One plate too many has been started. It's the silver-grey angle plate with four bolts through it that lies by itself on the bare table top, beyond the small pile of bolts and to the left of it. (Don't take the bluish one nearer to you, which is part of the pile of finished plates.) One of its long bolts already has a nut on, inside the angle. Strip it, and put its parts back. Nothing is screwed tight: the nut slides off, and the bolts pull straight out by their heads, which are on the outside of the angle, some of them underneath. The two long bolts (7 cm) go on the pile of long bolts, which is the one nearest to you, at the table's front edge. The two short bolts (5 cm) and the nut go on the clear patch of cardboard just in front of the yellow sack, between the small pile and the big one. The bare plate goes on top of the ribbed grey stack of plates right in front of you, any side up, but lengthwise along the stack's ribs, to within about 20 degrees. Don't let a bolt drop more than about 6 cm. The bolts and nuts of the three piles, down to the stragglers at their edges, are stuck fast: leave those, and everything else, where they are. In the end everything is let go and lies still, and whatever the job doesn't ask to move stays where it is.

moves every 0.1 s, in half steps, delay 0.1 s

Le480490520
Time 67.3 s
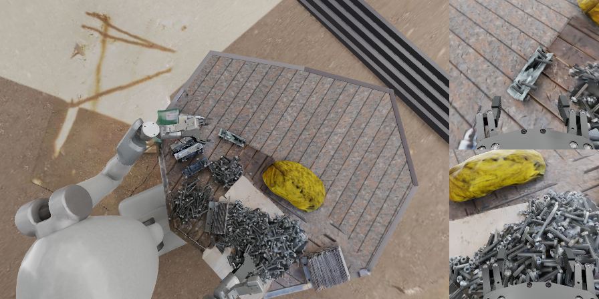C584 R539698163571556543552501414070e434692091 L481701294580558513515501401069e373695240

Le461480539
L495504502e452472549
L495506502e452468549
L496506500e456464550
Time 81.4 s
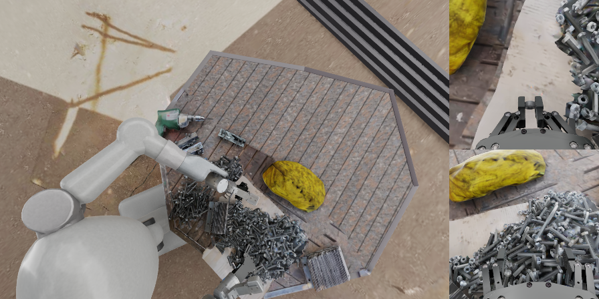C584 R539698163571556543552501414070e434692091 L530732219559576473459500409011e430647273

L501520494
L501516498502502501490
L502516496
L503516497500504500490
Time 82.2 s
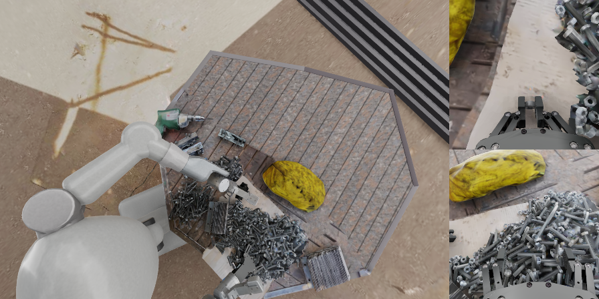C584 R539698163571556543552501414070e434692091 L531738218558576471456500410011e431650270

hold
hold
hold
hold
L498500499500502500540
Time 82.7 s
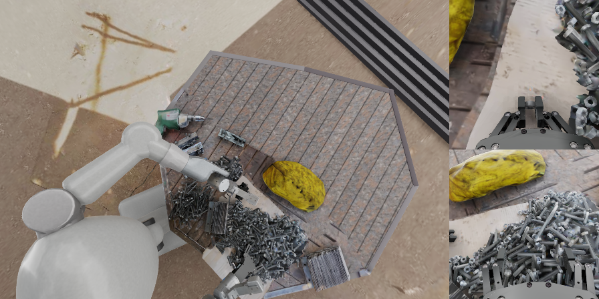C584 R539698163571556543552501414070e434692091 L531738218558576471456500410011e431650270

L500500500500502500540
L501490503500500500540
L500480504502498501523
L501448503502498501510
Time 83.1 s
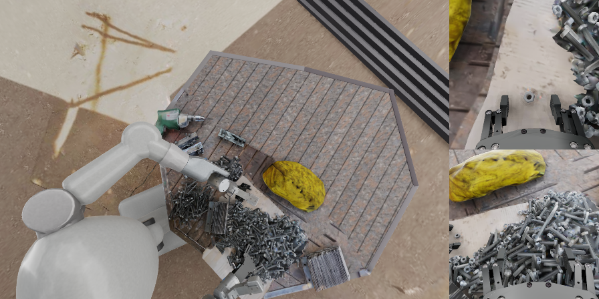C584 R539698163571556543552501414070e434692091 L531738218557576470455499411051e432650270

L504418502
L499406526
L490410548
L483444567
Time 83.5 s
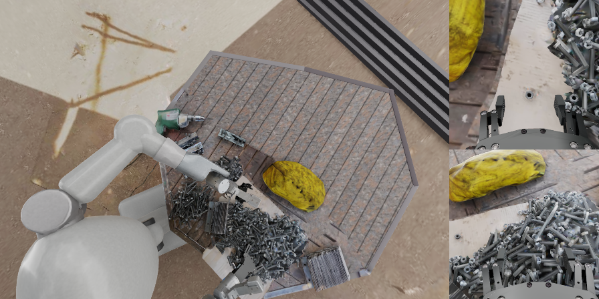C584 R539698163571556543552501414070e434692091 L530723220557577471455500411061e429643275

L482474571502500501500
L479494572
L480496570501498503500e463496525
L479498572e462498522
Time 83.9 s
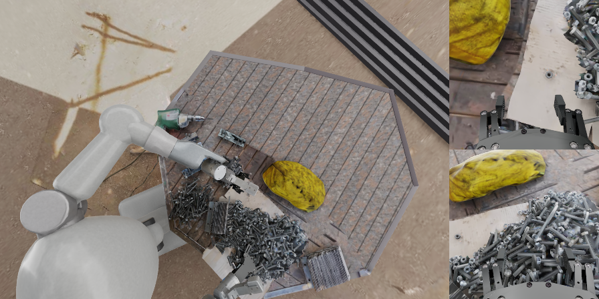C584 R539698163571556543552501414070e434692091 L526718234556578471455500411061e421638282

L477502571
L478502574502496501500
L478500575
L479498572504498502500
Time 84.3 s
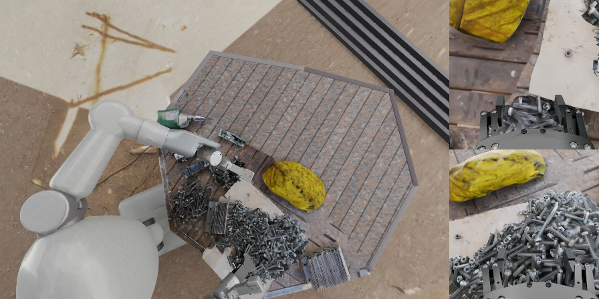C584 R539698163571556543552501414070e434692091 L521718247555578472455499410061e415637286

L480500574
L480498574501498503500
L480498574
L480498574
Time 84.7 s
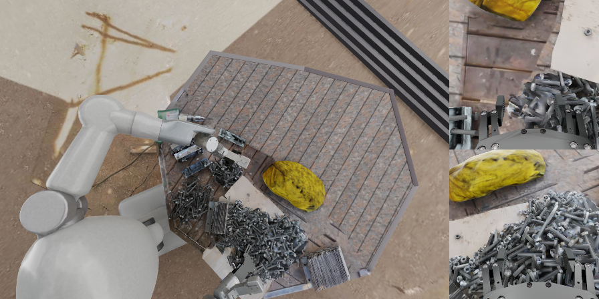C584 R539698163571556543552501414070e434692091 L517719260554580473456499410061e409634288

L478498574502498501500
L478500574
L481498573504496502500
L478500575
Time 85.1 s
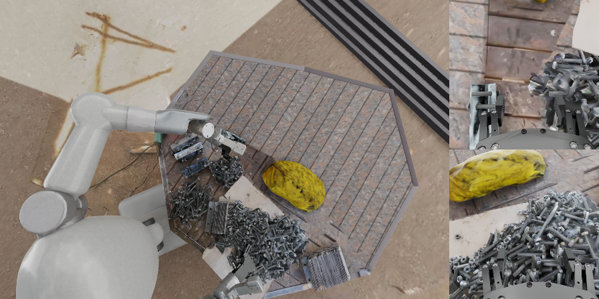C584 R539698163571556543552501414070e434692091 L512719274553580473456499410061e405633290

L480498570
L480504570501498503500
L482508564
L486508555e496512500
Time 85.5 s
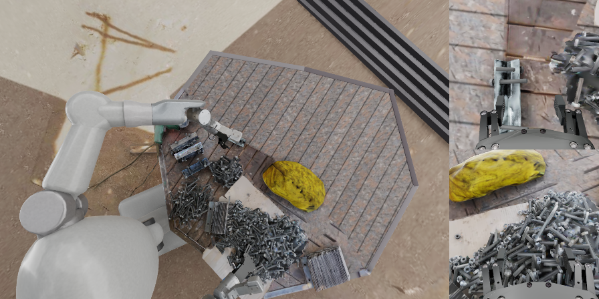C584 R539698163571556543552501414070e434692091 L508720287552581474457499410061e403633291

L488510541e496512500
L492506523
L496514514
L499520508
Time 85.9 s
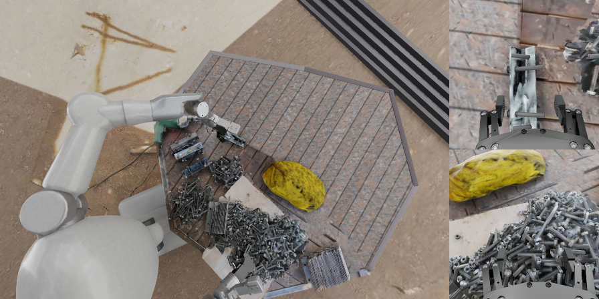C584 R539698163571556543552501414070e434692091 L506721294553581475457500410061e403634291

L498524505
L499518502
L499516502
L499514502
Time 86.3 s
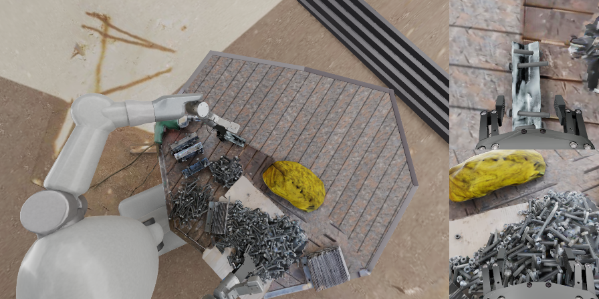C584 R539698163571556543552501414070e434692091 L506725295553581475457500410061e404636290

L499514502501498503500
L499512502
L499510502
L499506502
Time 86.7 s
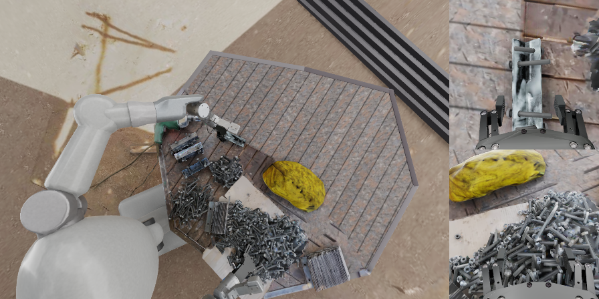C584 R539698163571556543552501414070e434692091 L506727296552582476458500409061e405637290

hold
hold
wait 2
L507514499
L513526495
